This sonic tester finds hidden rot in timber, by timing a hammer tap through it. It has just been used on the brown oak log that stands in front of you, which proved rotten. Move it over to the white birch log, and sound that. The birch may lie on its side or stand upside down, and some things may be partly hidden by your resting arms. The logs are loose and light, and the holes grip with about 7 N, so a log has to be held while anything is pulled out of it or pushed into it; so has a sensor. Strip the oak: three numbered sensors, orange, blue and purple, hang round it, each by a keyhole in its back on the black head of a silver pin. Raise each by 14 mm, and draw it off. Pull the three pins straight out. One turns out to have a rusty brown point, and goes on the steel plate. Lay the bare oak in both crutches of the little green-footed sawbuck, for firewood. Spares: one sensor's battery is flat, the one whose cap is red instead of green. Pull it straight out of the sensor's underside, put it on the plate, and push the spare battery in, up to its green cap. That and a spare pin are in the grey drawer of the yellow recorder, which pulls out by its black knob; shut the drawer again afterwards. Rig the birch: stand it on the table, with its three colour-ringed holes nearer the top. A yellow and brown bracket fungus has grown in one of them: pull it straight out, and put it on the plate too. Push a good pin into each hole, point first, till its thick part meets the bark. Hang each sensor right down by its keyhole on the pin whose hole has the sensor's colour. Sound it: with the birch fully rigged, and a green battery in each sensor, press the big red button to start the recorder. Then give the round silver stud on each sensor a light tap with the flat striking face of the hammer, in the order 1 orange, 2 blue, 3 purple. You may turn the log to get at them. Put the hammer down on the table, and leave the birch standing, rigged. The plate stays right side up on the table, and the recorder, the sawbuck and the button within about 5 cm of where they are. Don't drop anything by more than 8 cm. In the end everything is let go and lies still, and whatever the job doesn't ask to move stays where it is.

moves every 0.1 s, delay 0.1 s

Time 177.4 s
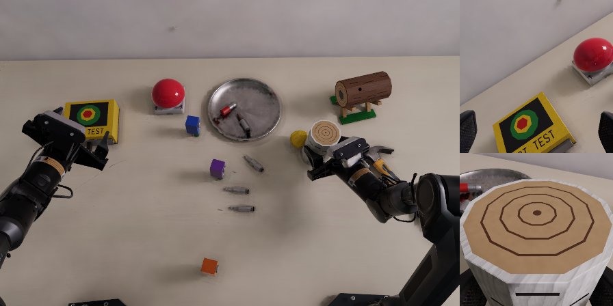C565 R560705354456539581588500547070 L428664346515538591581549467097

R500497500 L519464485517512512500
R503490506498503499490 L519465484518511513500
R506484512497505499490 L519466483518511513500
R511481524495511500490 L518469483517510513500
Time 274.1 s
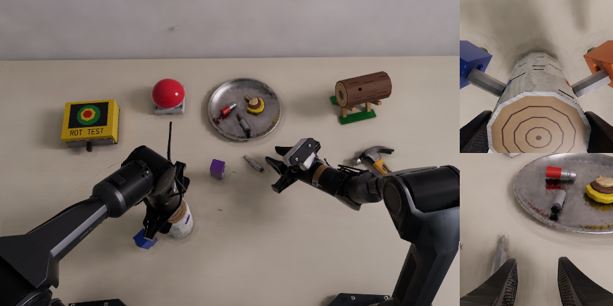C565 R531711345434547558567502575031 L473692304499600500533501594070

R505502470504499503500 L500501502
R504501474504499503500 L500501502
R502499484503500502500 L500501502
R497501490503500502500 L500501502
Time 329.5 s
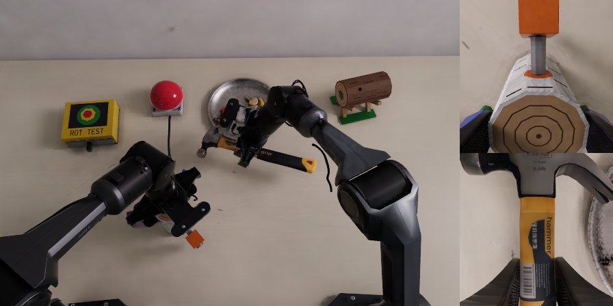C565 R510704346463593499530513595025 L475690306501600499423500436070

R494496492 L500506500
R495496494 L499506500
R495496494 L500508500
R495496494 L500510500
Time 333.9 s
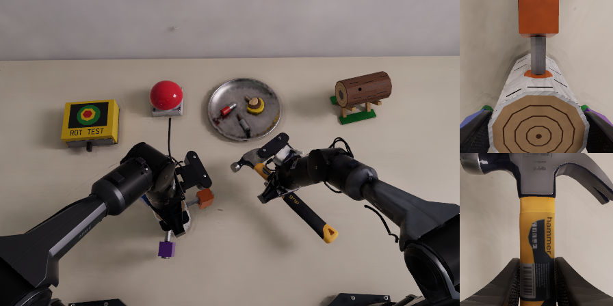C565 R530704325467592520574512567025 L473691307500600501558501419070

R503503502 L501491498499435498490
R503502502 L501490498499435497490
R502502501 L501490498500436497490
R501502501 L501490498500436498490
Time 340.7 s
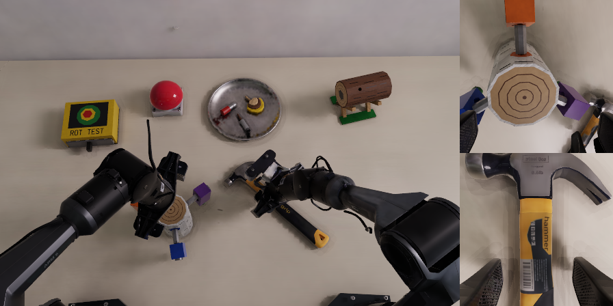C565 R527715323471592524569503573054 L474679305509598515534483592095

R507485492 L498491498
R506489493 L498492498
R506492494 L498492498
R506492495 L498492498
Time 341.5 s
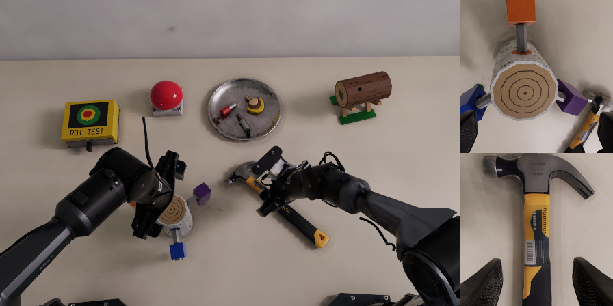C565 R529708321471593524569503573054 L474677305510598515534483592095

R504496497
R503498497
R502499498
R502499498
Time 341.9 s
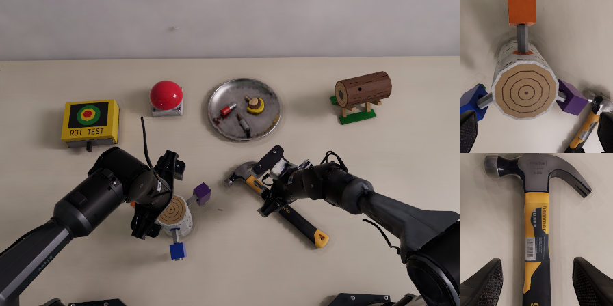C565 R530707321471593523569503573054 L474676304510598514534483592095

R502499498
R502499498
hold
hold
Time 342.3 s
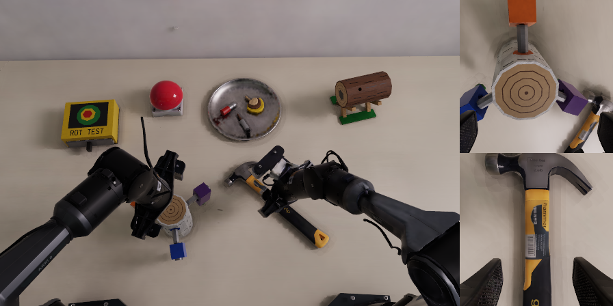C565 R530707321471593523569504573054 L474676304510598514534483592095

hold
hold
hold
hold
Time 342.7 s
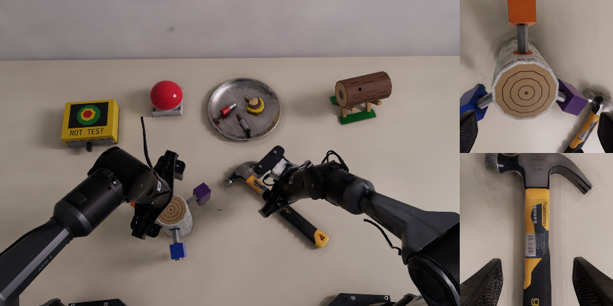C565 R530707321471593522569504573054 L474676304510598515534483592095

hold
hold
hold
hold
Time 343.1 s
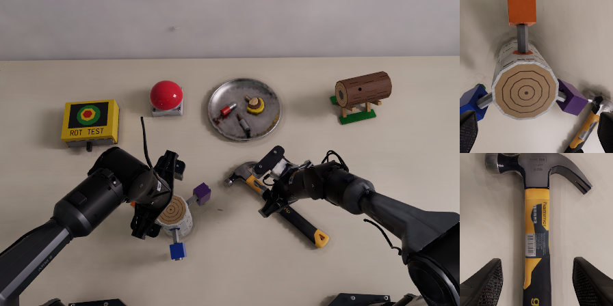C565 R530707321471593522569504573054 L474676304510598515534483592095

hold
hold
hold
hold
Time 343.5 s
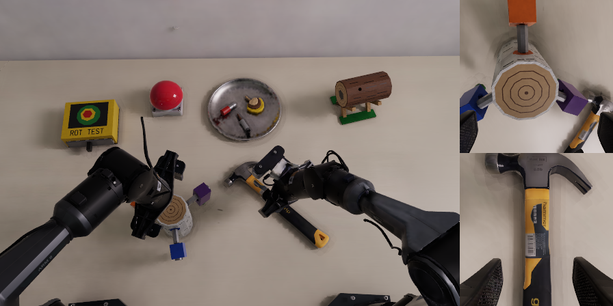C565 R530707321471593522569504573054 L474676304510598515534483592095

done
